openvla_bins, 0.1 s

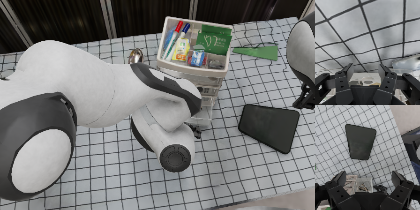R 331 -39 639, 1 43 90, -26 87 -42, 85. L 75 67 915, 11 -15 98, -98 -18 8, 50. Camera 880, 0 -45 -89

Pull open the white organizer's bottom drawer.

128 128 128 128 128 128 255 127 133 125 128 128 128 150
